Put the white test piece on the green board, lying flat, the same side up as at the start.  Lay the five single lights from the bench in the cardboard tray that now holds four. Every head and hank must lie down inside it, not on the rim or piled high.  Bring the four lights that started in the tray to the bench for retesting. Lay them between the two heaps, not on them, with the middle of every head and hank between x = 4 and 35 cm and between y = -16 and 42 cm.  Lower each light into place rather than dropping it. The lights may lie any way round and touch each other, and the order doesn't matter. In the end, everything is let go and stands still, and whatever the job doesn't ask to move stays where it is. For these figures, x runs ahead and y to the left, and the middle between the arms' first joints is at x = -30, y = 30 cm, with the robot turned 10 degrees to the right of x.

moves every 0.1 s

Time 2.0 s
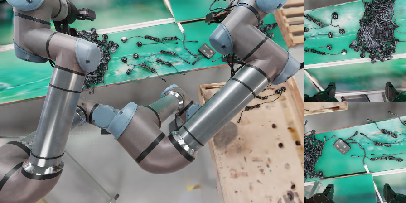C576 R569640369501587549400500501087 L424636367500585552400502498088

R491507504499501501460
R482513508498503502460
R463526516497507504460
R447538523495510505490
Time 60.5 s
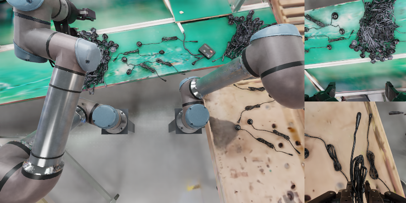C576 R695732323499600500519500598025 L424636367500585552400502498088

hold
hold
hold
hold
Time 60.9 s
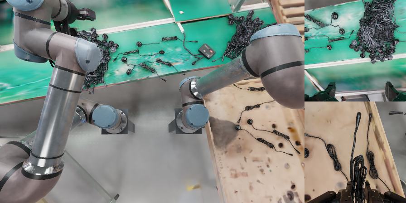C576 R695732323499600500519500598025 L424636367500585552400502498088

hold
hold
hold
hold
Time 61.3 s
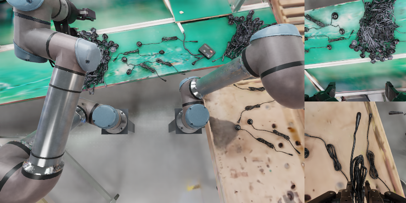C576 R695732323499600500519500598025 L424636367500585552400502498088

hold
hold
R489497502
R478493505
R456485510
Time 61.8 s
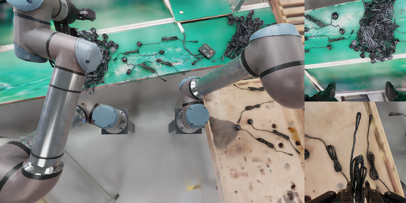C576 R694732323499600500519500598025 L424636367500585552400502498088

R437477515
R420472518
R409468521499501499490
R402466522
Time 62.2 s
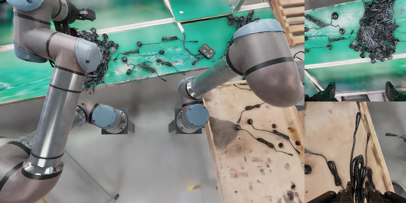C576 R676725327500600500519500598025 L424636367500585552400502498088

R398465522
R396465522
R396465522
R395465522500501500490
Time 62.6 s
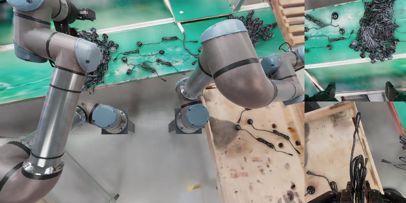C576 R652716332500600499520500598025 L424636367500585552400502498088

R395465522
R396466525
R397467528500502500490
R399470537
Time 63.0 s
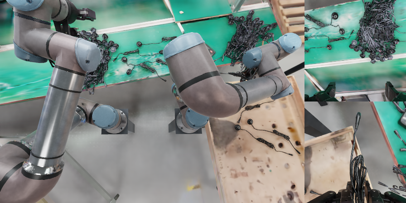C576 R627708339501600500521500598025 L424636367500585552400502498088

R402472544
R408477555
R413481564
R423486575500501500490
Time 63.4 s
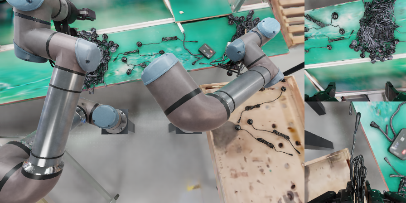C576 R605702351501600500522500598025 L424636367500585552400502498088

R430490584
R440496591500502500490
R447500597
R453504602
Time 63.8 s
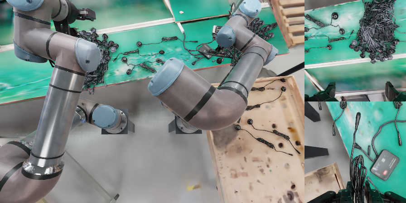C576 R590700372501600499523500597025 L424636367500585552400502498088

R457506604
R460507606500502500490
R461508606
R458511604
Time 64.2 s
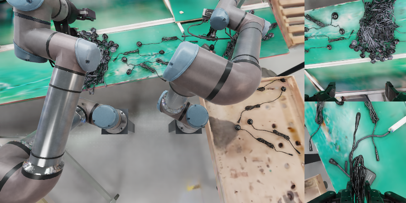C576 R580702397501600499524500597025 L424636367500585552400502498088

R454514602
R443522591
R432529581
R421538564501501500490
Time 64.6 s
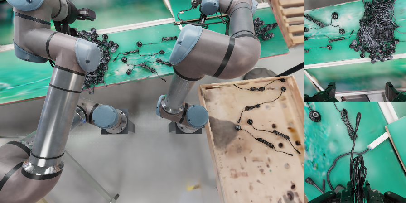C576 R567706420501600499525500597025 L424636367500585552400502498088

R413544550502501501490
R410551539
R409556531
R415562526
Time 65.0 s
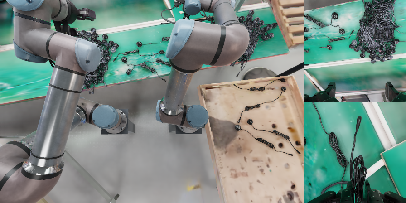C576 R549716429500600501525499597025 L424636367500585552400502498088

R421566522498500500490
R435561517
R448556513
R462547509
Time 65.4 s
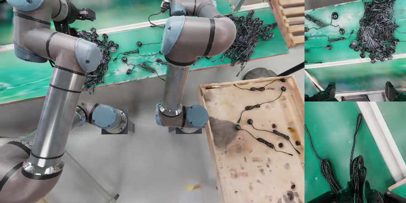C576 R531731434500600500526500597025 L424636367500585552400502498088

R471541507
R481529505
R488519503
R494511502
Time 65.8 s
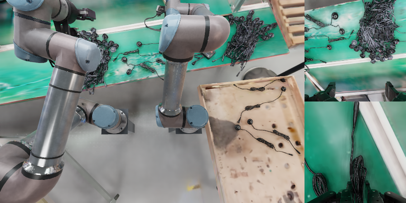C576 R525740436500600499526501597025 L424636367500585552400502498088

R497505501
R498503500
hold
hold
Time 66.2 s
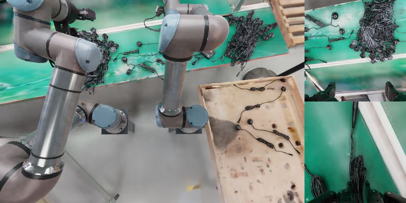C576 R524741436500600499526501597025 L424636367500585552400502498088

hold
hold
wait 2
R501499500500500500521
R501499500500500500521
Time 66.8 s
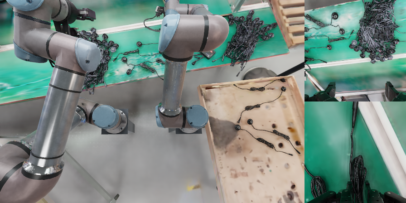C576 R524741436500600499525501597025 L424636367500585552400502498088

R501490499500500500521
R501480498500500500521
R504462494501496500520
R506447492501493500500
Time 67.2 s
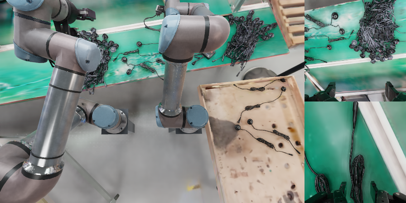C576 R524737435500600499525501597046 L424636367500585552400502498088

R517443484504484500500
R527443477507476500500
R538454469504471500500
R546464463499468500500
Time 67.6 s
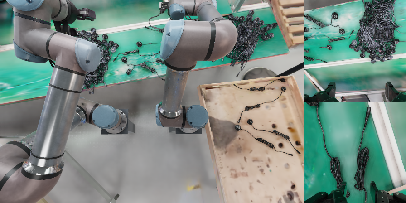C576 R529725431500600502511498599046 L424636367500585552400502498088

R545475466498472499500
R541482469497477499500
R529489478498485500500
R518493486499491500500
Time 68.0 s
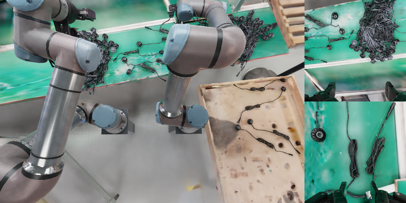C576 R540719423500600500488500599046 L424636367500585552400502498088

R510497493500495500500
R505498497
R502499499
hold
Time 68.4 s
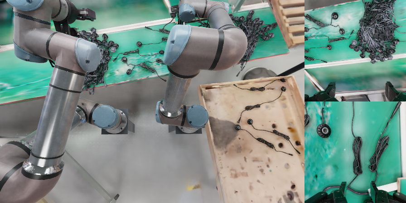C576 R542719422500600500484500599046 L424636367500585552400502498088

hold
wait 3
R490509498
R481518497
R464534495
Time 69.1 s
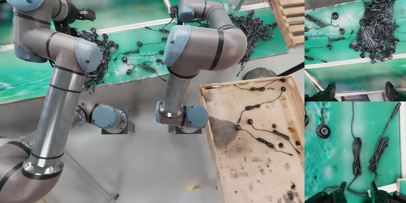C576 R540720422500600501484499599046 L424636367500585552400502498088

R451549493499499500500
R454556493
R461558494
R474554495
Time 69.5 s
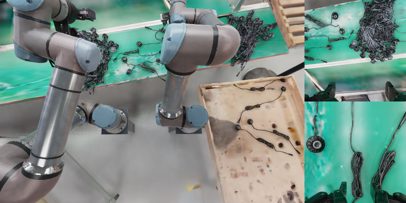C576 R530732420500600501484499599046 L424636367500585552400502498088

R485549496
R492535498
R496524498
R498514499
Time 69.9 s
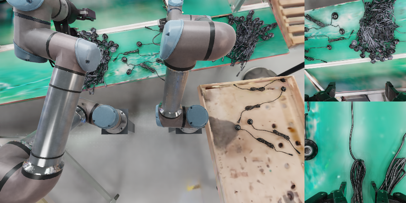C576 R527741420500600501483499599046 L424636367500585552400502498088

R499508499
R500504499
R500503499
R500502499
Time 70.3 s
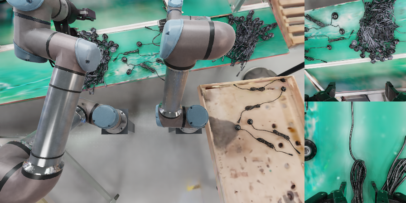C576 R527742420500600500483500599046 L424636367500585552400502498088

hold
hold
hold
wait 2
R500499500500500500460
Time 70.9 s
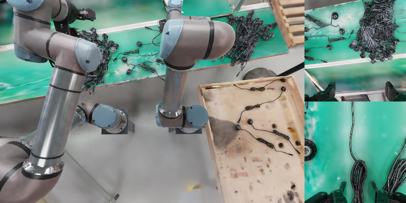C576 R527742419500600500483500599046 L424636367500585552400502498088

R500499500500500500460
R500499500500500500460
hold
R500488500500500500465
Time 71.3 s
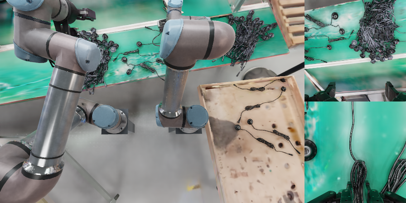C576 R527742419500600500483500599025 L424636367500585552400502498088

R500478501500500500475
R500456501500500501475
R500437501500500501475
R500420501
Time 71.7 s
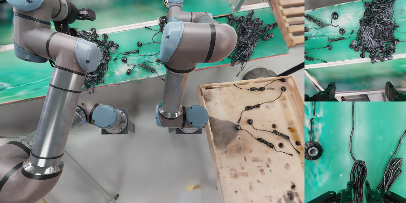C576 R527734419500600499483501599025 L424636367500585552400502498088

R500408501
R500400501
R500396500
R500398500503500500490
